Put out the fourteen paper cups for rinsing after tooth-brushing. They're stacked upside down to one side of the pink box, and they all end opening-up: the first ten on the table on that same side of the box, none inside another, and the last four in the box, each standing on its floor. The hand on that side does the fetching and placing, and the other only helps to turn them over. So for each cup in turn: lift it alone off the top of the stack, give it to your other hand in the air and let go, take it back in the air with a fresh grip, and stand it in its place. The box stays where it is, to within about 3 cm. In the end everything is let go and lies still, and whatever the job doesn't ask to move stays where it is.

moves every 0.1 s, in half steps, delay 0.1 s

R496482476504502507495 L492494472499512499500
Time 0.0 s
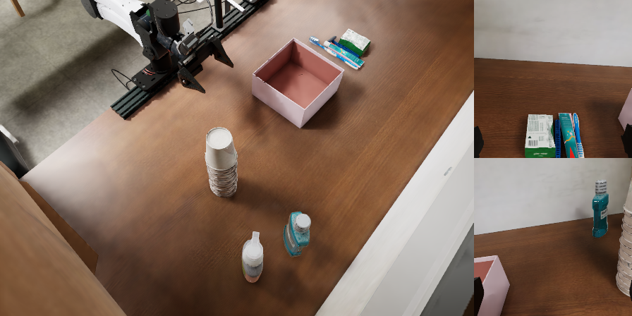C563 R488668394572508431431509429096 L574668489574510434434491425096

R493466452511504514495 L483488442499524499500
R494448445512504516493 L481492430500530500500
R503422448505498511495 L479496426501532501500
R504416446504496510500 L477488423500534497500
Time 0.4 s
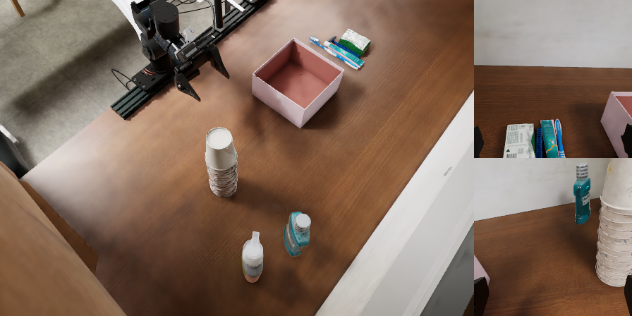C563 R485668386565522428425508435088 L572667481566508426426491433096

R503422445504496513500 L472488421500536497500
R503426445505496514500 L471478420499538496500
R502424441507498516500 L471464414496540493500
R500424442504500513500 L472452416495540491500
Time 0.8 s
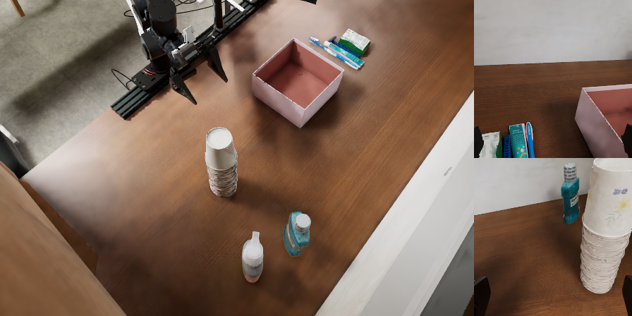C563 R484659376561535429423506437087 L569669469553511416416490446096

R499422438502500514500 L471450412493540490500
R496422435504500516500 L468450409490542490500
R497422436502502514500 L470448413490540490500
R497422433502502514500 L468452414492542491500
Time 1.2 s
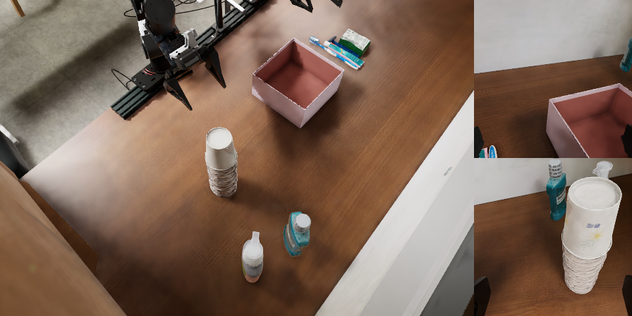C563 R484652366555549432421504439087 L566667456536510407408489463096

R493422432502504517500 L467450410490544490500
R492422430501504516500 L468450414489542488500
R493442452496504510500 L465452414489542488500
R494460473491502503500 L463452411489544488500
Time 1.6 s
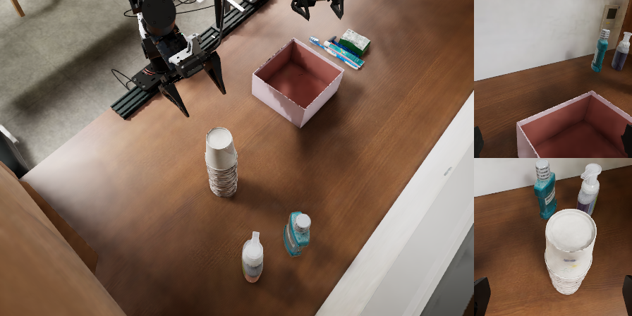C563 R484643355549559435420500440087 L562664441516509402402489483096

R495474489493502501500 L467452416490542490500
R495476491494502500500 L465452417489542491500
R497476491494502500500 L463452414489544491500
R497474491493502498500 L464460418489542491500
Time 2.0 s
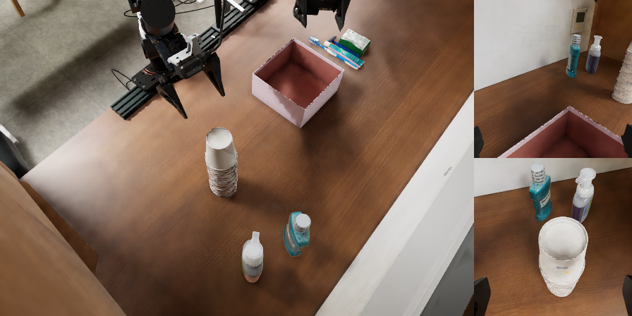C563 R483642355548559435420499440087 L559660429499507400400490500096

R497480491 L464462418490544490500
R497490494 L464464421492544491500
R499494496 L464462427492542491500
R500496497 L469468450490530493500
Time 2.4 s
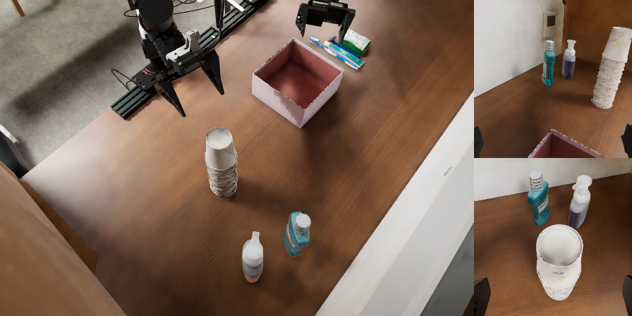C563 R483640354548557434420498440087 L556657414478505403403491522096

L471472458492526494500
L476474460493524493500
L480472458493524493500
L481472466492522494500
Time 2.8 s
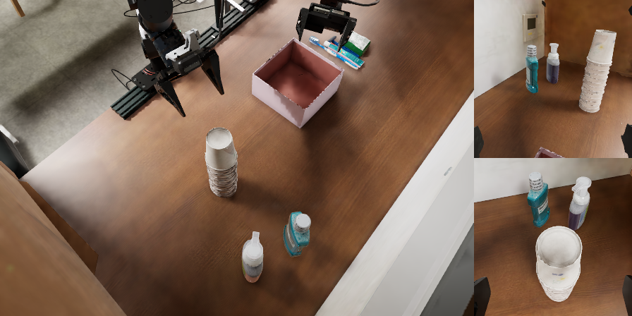C563 R483639354548557433420498440087 L553656409469504405405492531096

L482476470492518494500
L484480474493516496500
L485480476494514494500
L485480476494514494500
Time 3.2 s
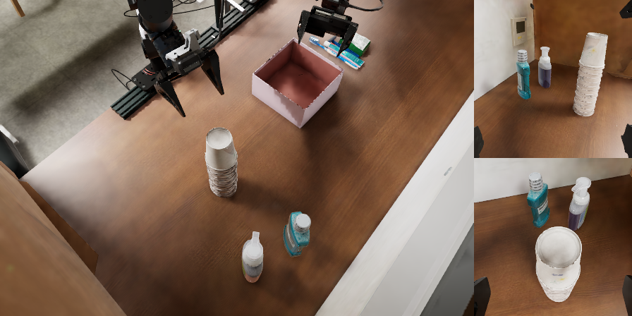C563 R483639354548557433420498440087 L552655405462503407408493537096

L485478476493514496500
L488480478493512496500
L488484484494510497500
L489484488496508496500
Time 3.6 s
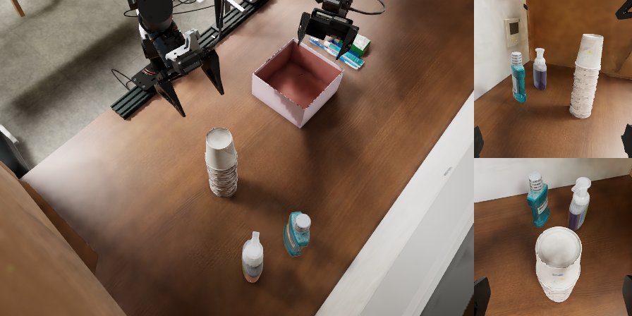C563 R483639354548557433420498440087 L551654403459502409409493541096

L490484490496506496500
L493482490493506496500
L493480490493506496500
L493480490493506496500
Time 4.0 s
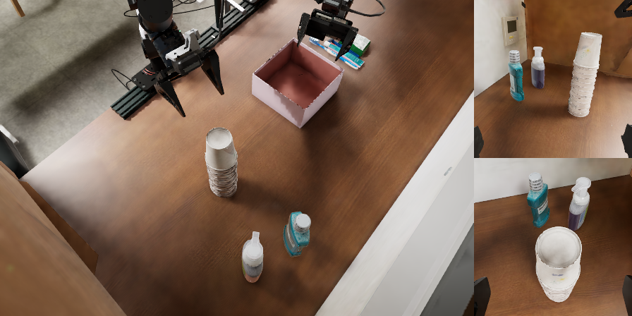C563 R483639354548557433420498440087 L551655402457503410410493542096

L494484494493504496500
L496492496
hold
hold
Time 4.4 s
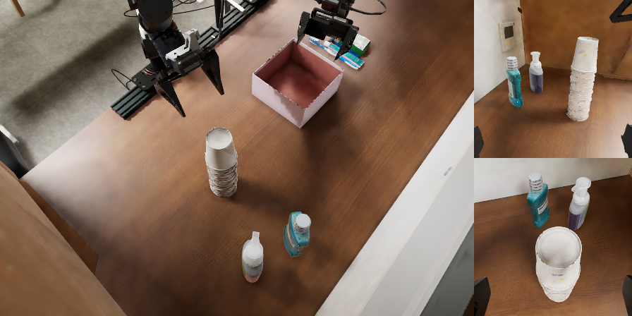C563 R483639354548557433420498440087 L550653401456501410410495544096

L500496500
L500496500
hold
hold
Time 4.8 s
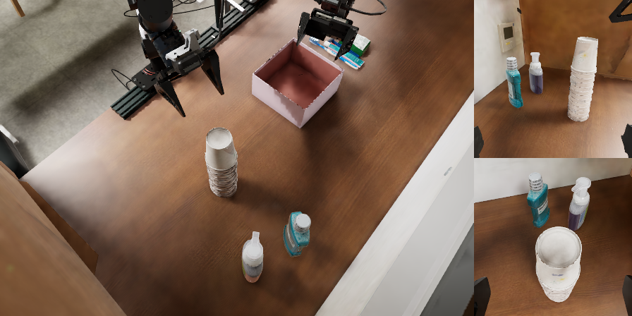C563 R483639354548557433420498440087 L550653401456501410410496544096

R512520483500500500495
R524538467500500500495
R528560463
R525574471510500504500
R523572484511500503500
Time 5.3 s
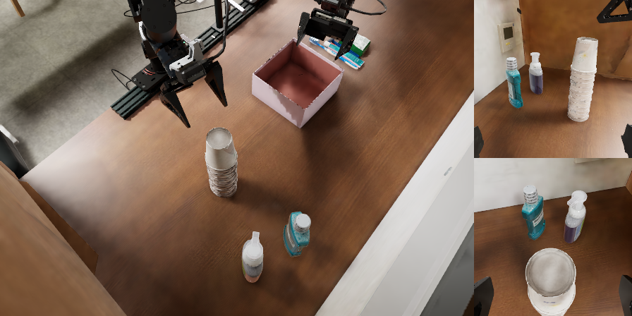C563 R486642346548553430419496441082 L550653401456501410410496544096

R518556496510500502500
R514550500510500502500
R514546500510500502500
R516550499510500502500
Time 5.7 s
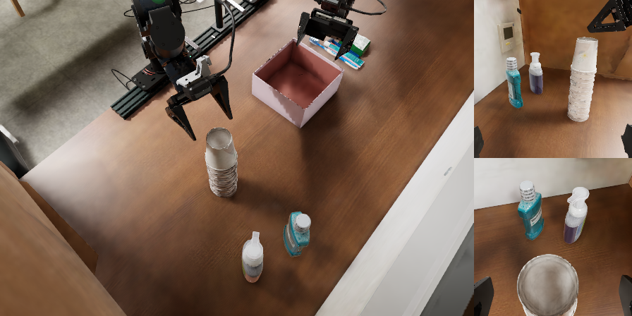C563 R488646343548553430419495441082 L550653401456501410410496544096

R514550500510500502500
R513548502510500502500
R513546505511500500500
R513546505511500500500
